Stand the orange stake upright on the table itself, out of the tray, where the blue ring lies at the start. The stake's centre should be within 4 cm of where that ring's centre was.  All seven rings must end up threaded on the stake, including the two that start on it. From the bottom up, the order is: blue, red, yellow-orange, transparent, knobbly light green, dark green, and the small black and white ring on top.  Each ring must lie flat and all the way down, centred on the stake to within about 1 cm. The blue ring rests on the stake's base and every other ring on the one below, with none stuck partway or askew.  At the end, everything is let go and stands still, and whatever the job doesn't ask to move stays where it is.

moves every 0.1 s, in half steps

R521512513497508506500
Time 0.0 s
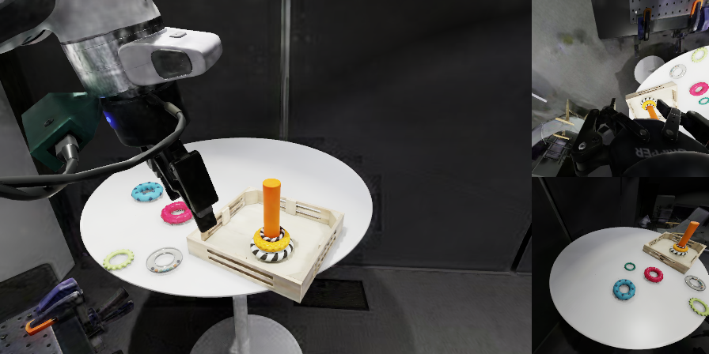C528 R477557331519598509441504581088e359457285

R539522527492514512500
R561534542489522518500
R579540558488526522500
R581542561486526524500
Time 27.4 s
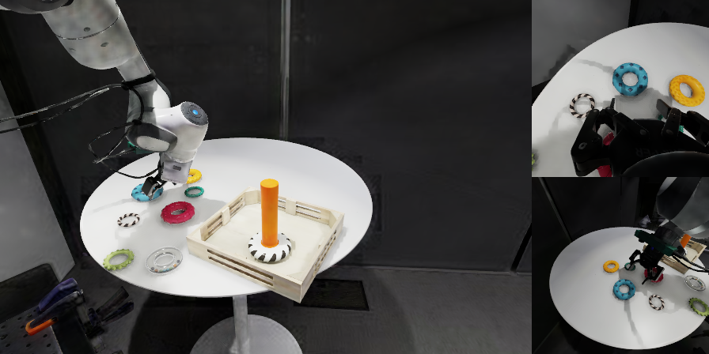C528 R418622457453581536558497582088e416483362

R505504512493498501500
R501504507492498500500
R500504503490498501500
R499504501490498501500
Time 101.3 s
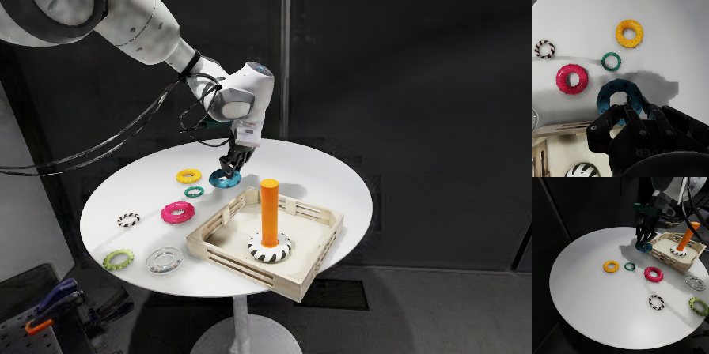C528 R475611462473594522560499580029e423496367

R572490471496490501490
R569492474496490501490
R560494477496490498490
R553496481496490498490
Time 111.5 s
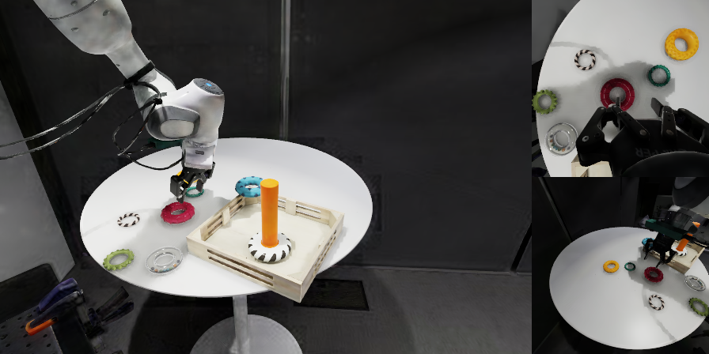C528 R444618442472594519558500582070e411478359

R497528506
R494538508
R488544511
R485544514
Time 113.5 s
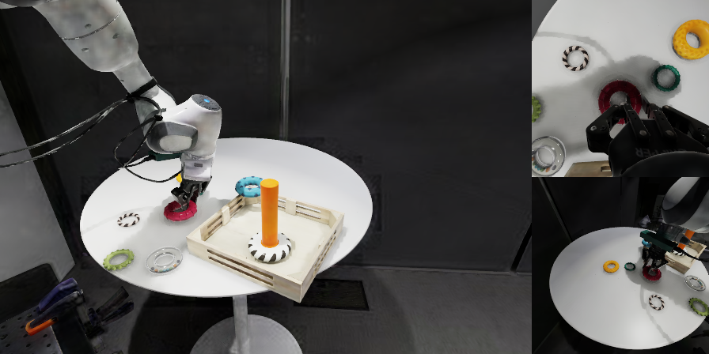C528 R442627445473594520557499582030e413483363

R529412440
R537412411
R539418390
R532432388496496504490
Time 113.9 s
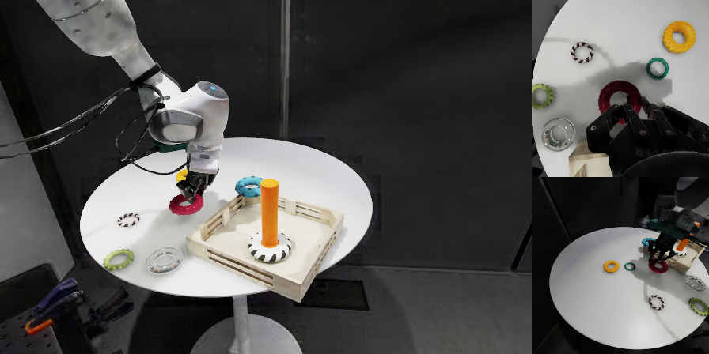C528 R450618438474594522559498581030e413477357

R528444386494496503490
R525452386494496503490
R522458392494496503490
R524462390494496503490
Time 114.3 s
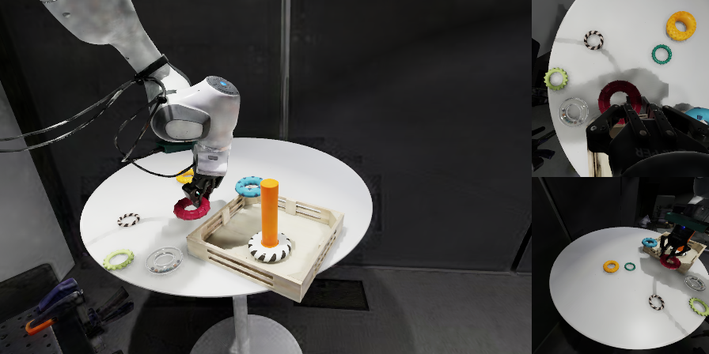C528 R456614426473594522559498581030e414471351

R524464393494496503490
R522468397494496503490
R510472417494496503490
R505476427496496504490
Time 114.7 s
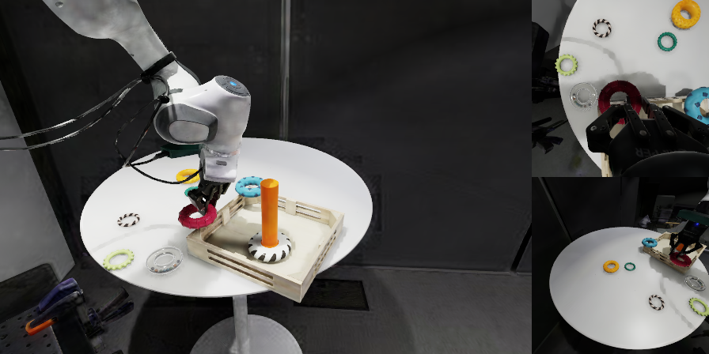C528 R462612415473594521559498581030e414469346

R501480436497496503490
R499482441497496503490
R499484443497496503490
R498482450497496503490
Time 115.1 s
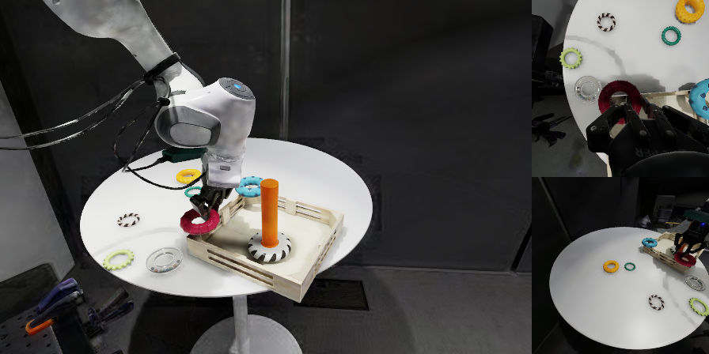C528 R464612410473594521558498581030e415468344

R494482459496496504490
R490486466496496504490
R488492470496496504490
R488498470
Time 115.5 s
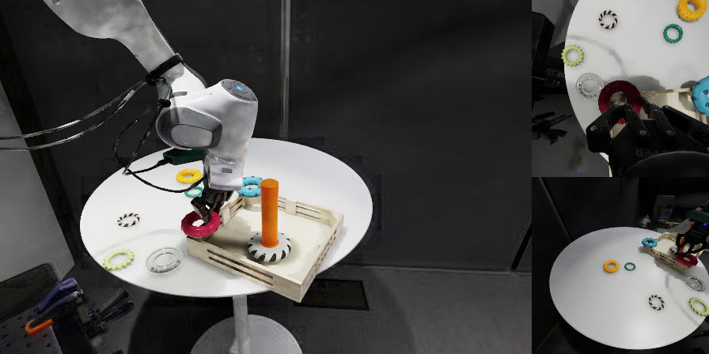C528 R465612408473594521558498581030e416468344

R488502470
R491502473
R492500474
R494498479
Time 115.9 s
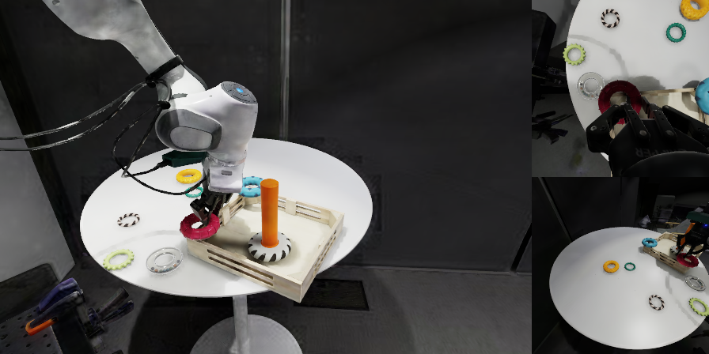C528 R464613407473594521558499582030e416468344

R492496480
R492496480
R494496481
R494496481
R495494486
R496492490
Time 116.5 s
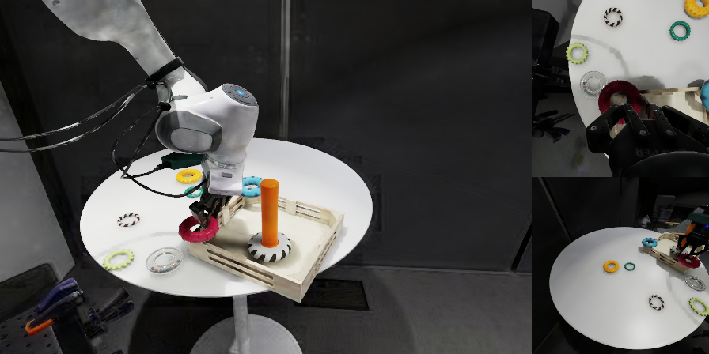C528 R464614405472594519557500582030e416468343

R497490494
R497490497
R497492500
R497494500
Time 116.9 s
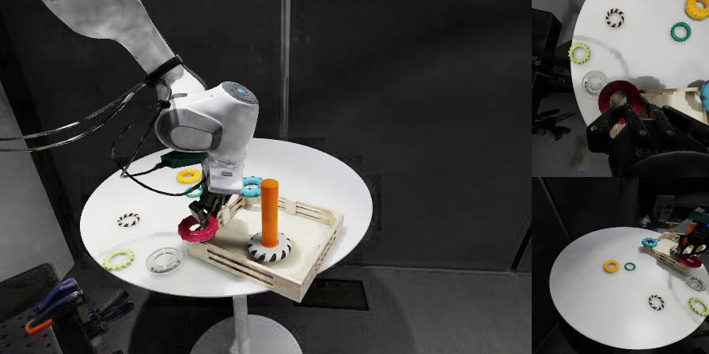C528 R464613405471594519556500583030e415467343

hold
hold
hold
hold
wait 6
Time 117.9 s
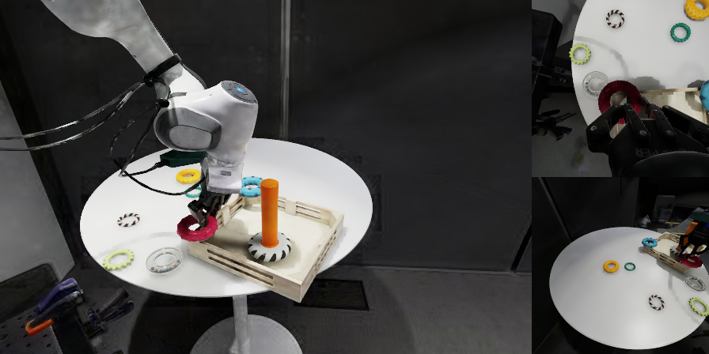C528 R463612404471594519557501582030e415467343

R504506504
R507510507
R507514507
R507518507
R507520507
R507520507
R508518509
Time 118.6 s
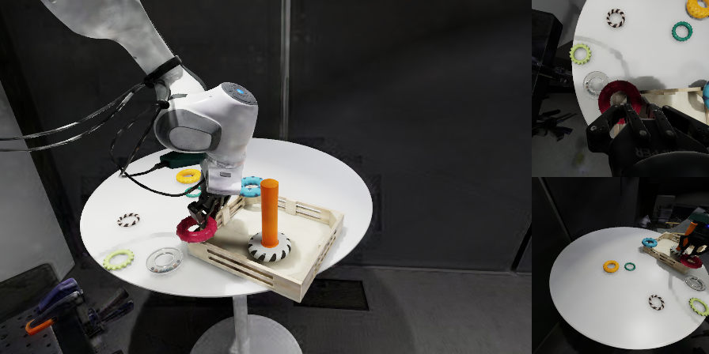C528 R463613404471594519557501582030e415467343

R510516510
R511514512501500499514
R509514513501500499513
R508514512501500499524
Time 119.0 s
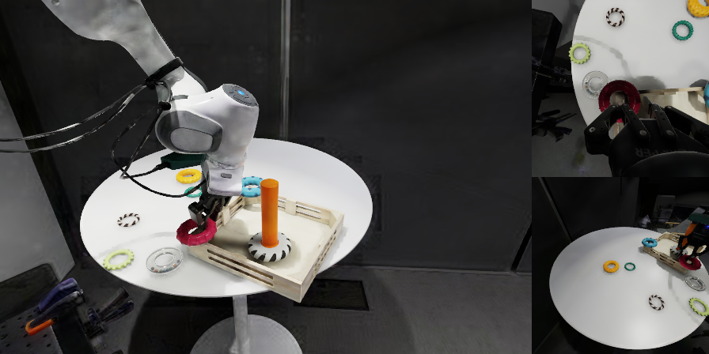C528 R464614404471594518557502582042e416468343

R507512510501500499516
R504508507501500499507
R501504504
hold
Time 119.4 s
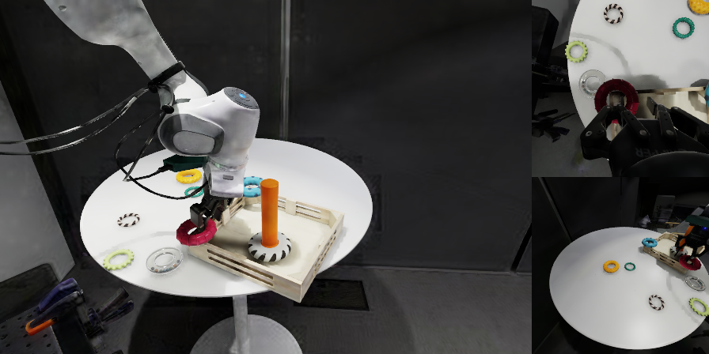C528 R464616405471594518557501582054e417469345

hold
R500496500
R500496500
R499496499
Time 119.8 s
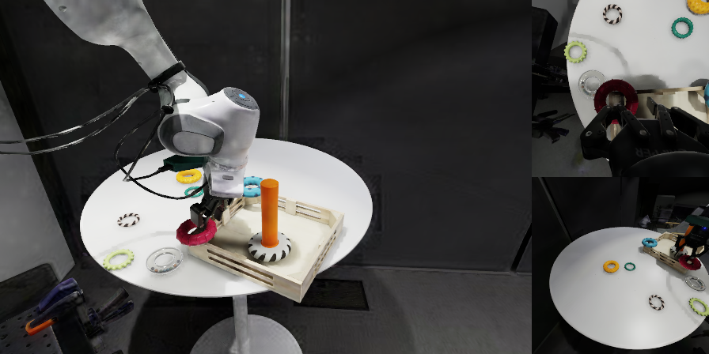C528 R464616406471594519557501582054e417469345

R499496499
R499496499
R499496499
R499496499
R499496499
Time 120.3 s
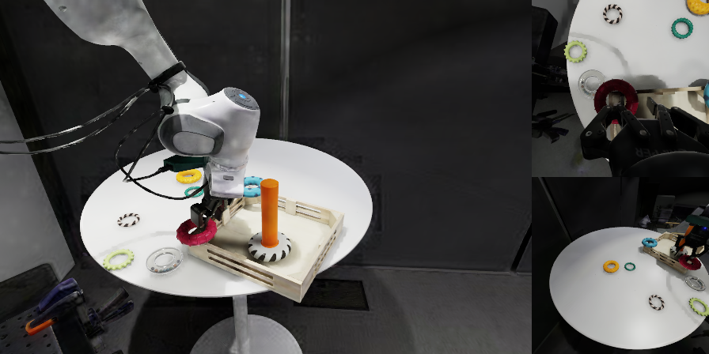C528 R464616406471594519557501582054e417469345

R499496499
R497492494
R495488491
R495482488
R493478484
R495472480
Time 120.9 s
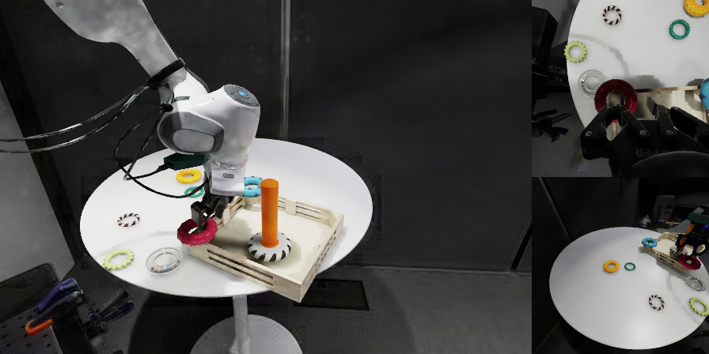C528 R465614406472594520557500582054e416468344

R497466479
R501458477
R502452476
R509442475497498503500
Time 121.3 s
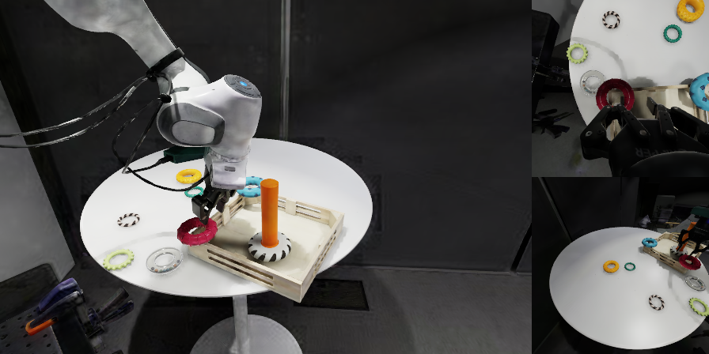C528 R467609405473594522557498582054e415466341

R516434474497498506500
R543420490498500510534
R568408505500500511534
R594400522500500511531
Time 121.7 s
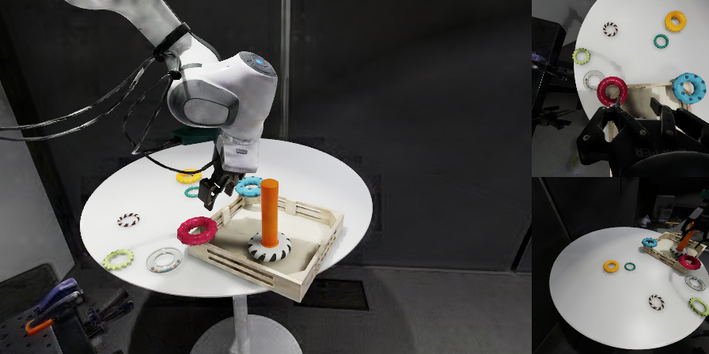C528 R473597406470592525557496582072e414464337

R611402528498500513521
R608424522498502515512
R607452515497502517500
R603476508496502520500
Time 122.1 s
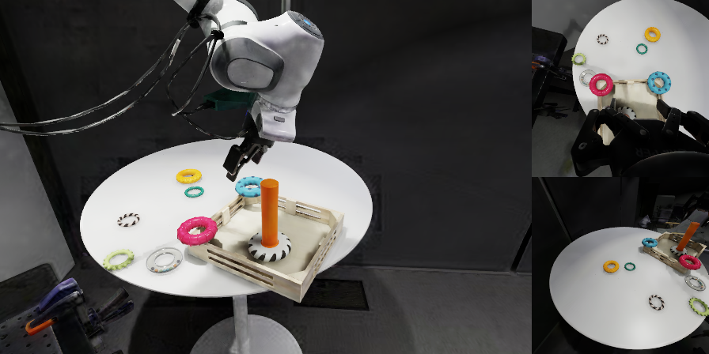C528 R487581409465589530557495582088e419466336

R575500504495500515500
R569514483494500514500
R564520463495500513500
R563518447498498513500
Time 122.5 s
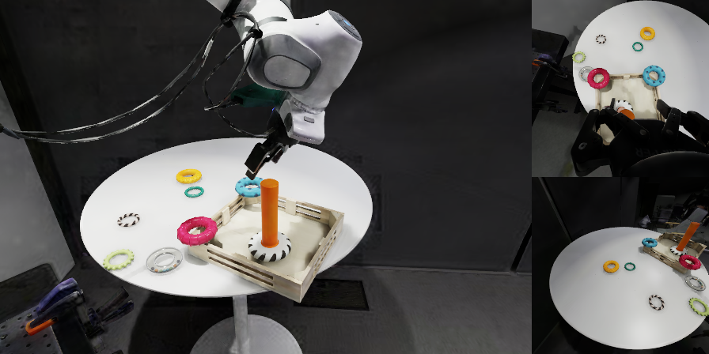C528 R497580407460587531558497582088e427471337

R554514450500498511500
R543522452500498511500
R527530461500498511500
R517536468500498511500
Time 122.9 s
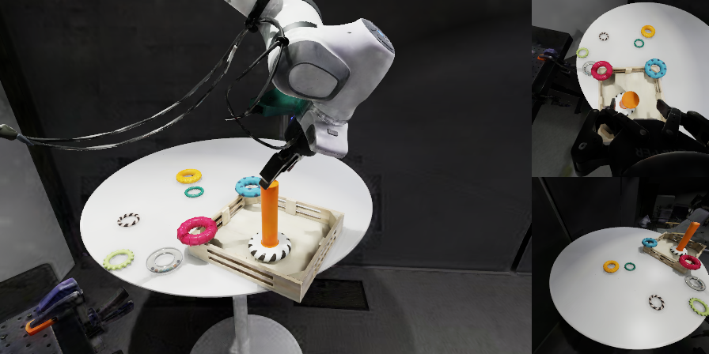C528 R503581399457584533558497582088e432474335

R505538485498498510500
R497536494497498508500
R493532504497498508500
R490530507497498506500
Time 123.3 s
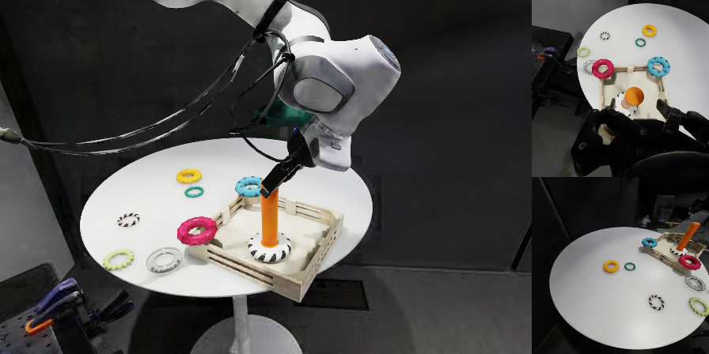C528 R503585398455583534558498582088e434475335

R491528508497498506500
R491528508497498506500
R490530507497500506500
R491526505
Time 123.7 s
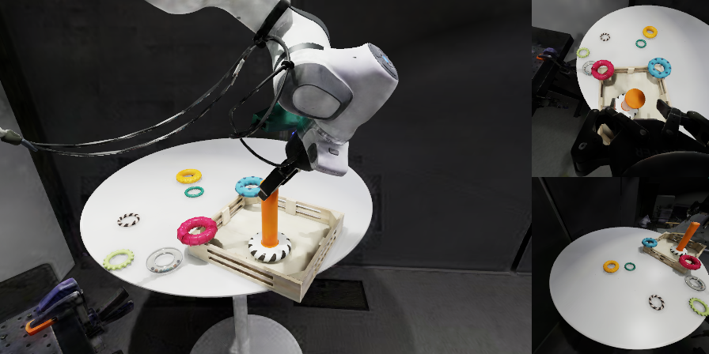C528 R502587399454582534557498582088e434476336

R494522503
R497518503
R499516501
R499514501
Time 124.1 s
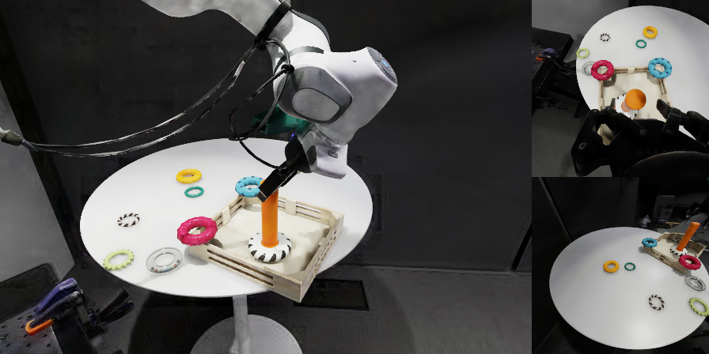C528 R502588399453581534557498582088e435477336

R499514501
R499510501
R501506501
R504502499
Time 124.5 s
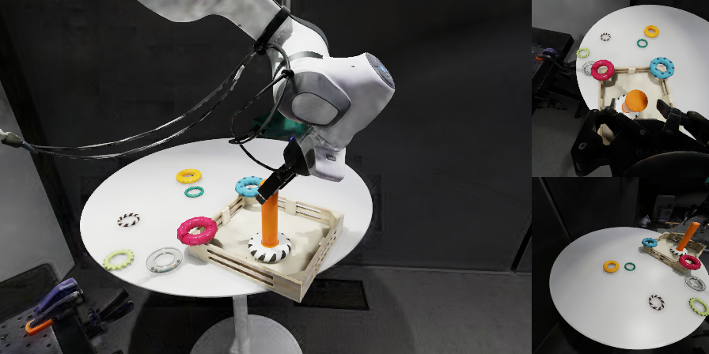C528 R501590400453581533557499582088e435478337

R506498497
R503496497
R500496497
R497498497
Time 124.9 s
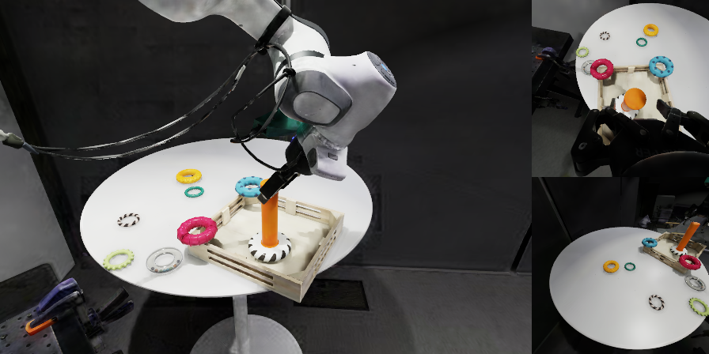C528 R502590399453582533557500582088e435478337

R496498498
R496500498
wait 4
R497500494
R496500490
R495500491
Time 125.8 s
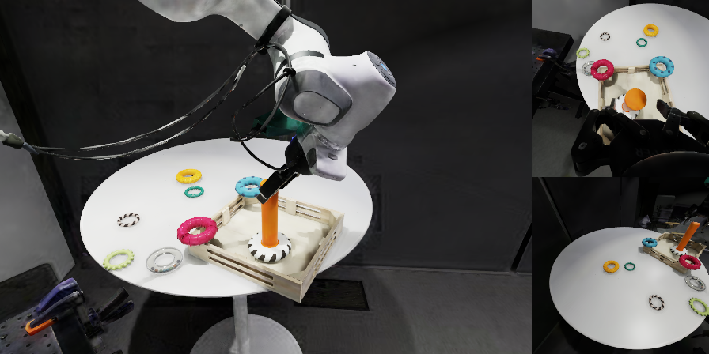C528 R502590399453582533558500582088e435478337

R495500491
R493500493
R495500494
R495500494499498499460
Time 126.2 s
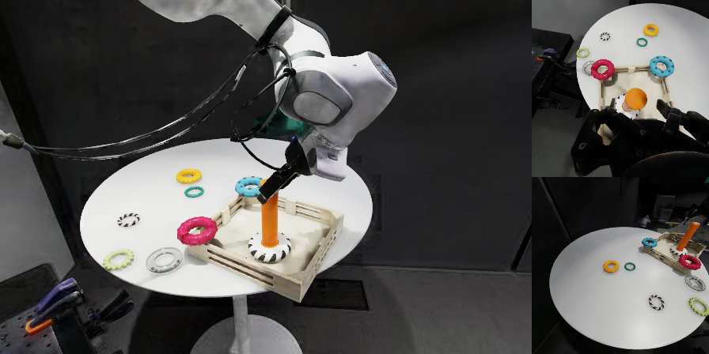C528 R502590399453582533558500582086e435478337

R495500494499498499460
R495498494499498499460
R496498496500498500460
R496496498501500499460
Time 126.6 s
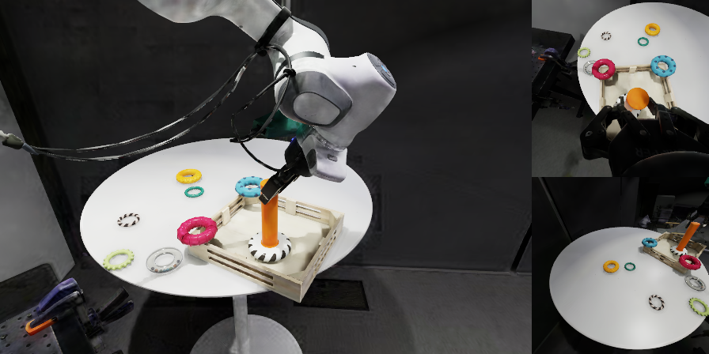C528 R501590398452582532557501582049e435478337

R497496500501500499460
R497496500501500499460
R500496500501500499462
R501496501501500499462
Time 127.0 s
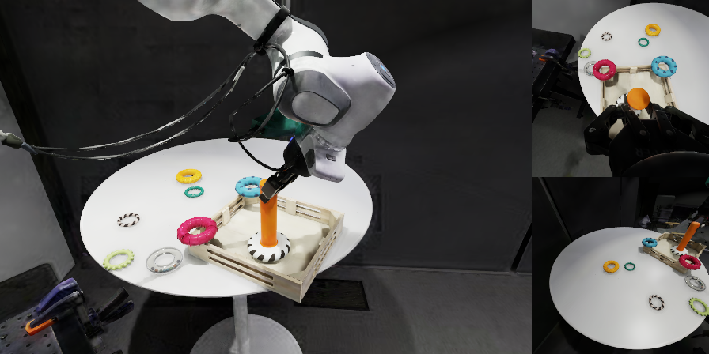C528 R501590398452582532557501582039e435477337

R503498503501500499462
hold
hold
hold
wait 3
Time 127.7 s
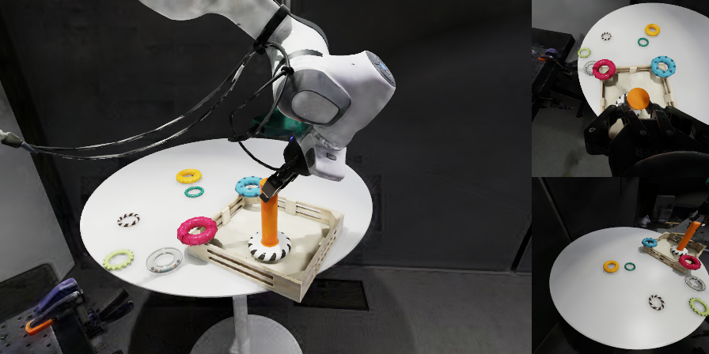C528 R501589398453582532557501582039e434477337

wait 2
R501472501
R501444501
R494400505
R483364508
R458378520
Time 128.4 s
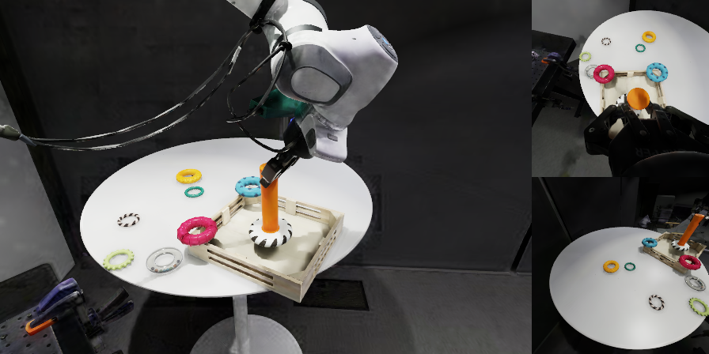C528 R501578400454582534557498582039e431473335

R439406532
R421440541493502504490
R428472531493502504490
R428482531493502504490
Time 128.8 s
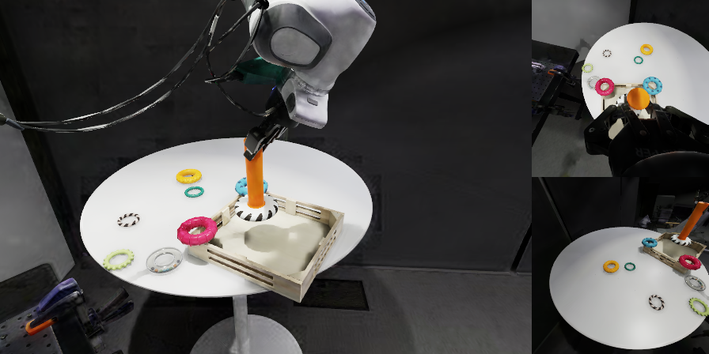C528 R491568407453582534555498583039e424467334

R431484532494504503490
R426480538494504503490
R441480530496506501490
R438476536496506501490
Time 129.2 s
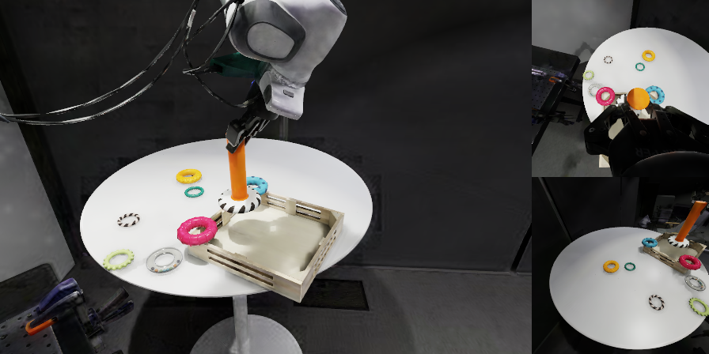C528 R482566412452582532554499584039e419464333

R434474537496508501490
R426474544496508501490
R439478537497508500490
R436480540499506501490
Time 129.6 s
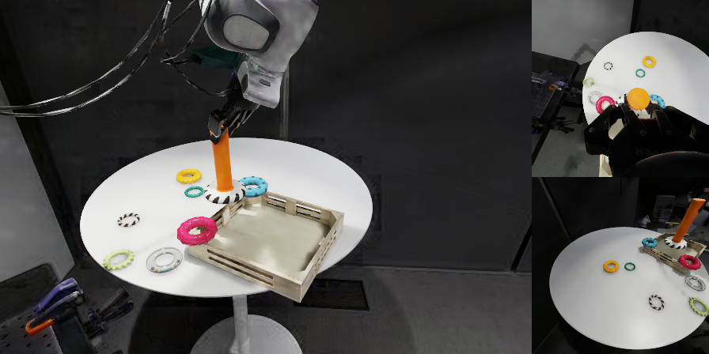C528 R472563419453582531554499584039e414462333

R433482543499508501490
R428482548500508503490
R439484540500508503490
R435486544500508503490
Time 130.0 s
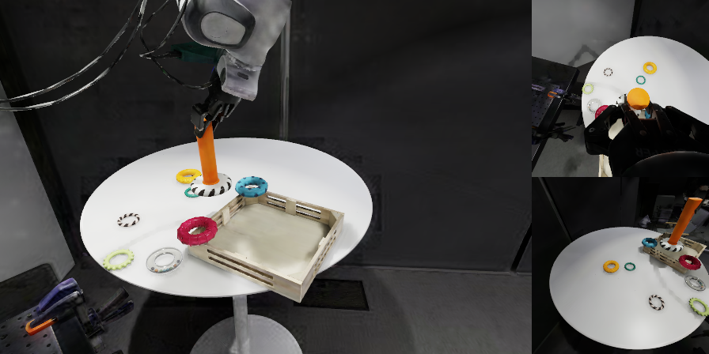C528 R462562425453583531554499584039e409460332

R433490546498510504490
R426494553500510506490
R440494545500508506490
R437500547500508503490
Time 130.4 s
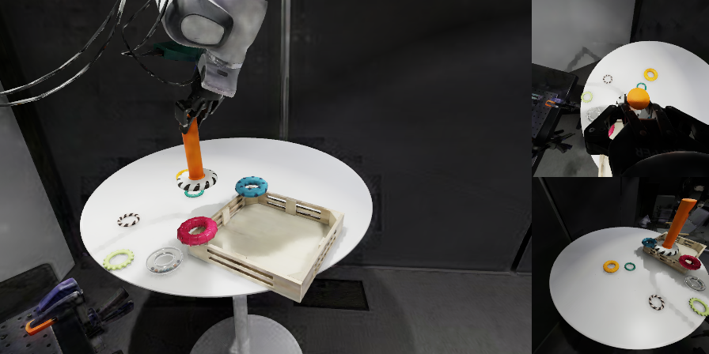C528 R452562431453583531554500584039e406459332

R436504549500508503490
R427506554500510503490
R440504545500508503490
R439508546500508506490
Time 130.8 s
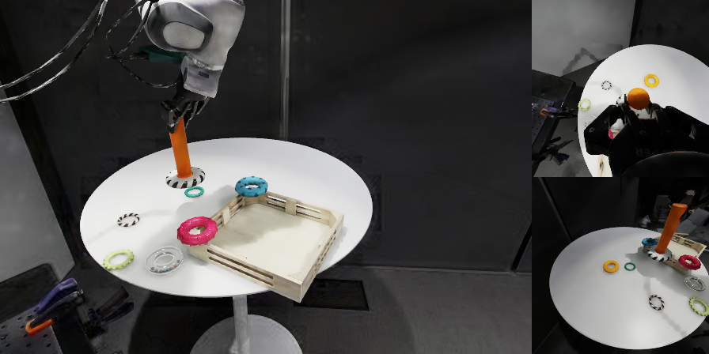C528 R442564438453583531554499584039e404458334

R439514546500508506490
R433520551500510506490
R446518545498510504490
R443522548498508504490
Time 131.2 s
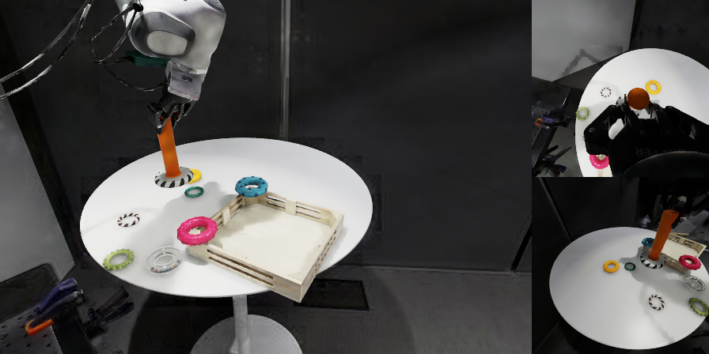C528 R432567443453583531554499584039e402459335

R442528552498508504490
R437534559500508506490
R450532552500508506490
R449534553500508506490
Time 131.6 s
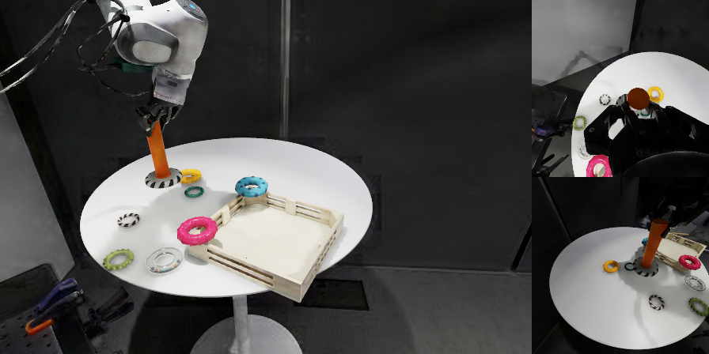C528 R423571449454583531554498584039e400459338

R446536556500508506490
R437538561500508506490
R449532553497508506490
R447536555497508506490
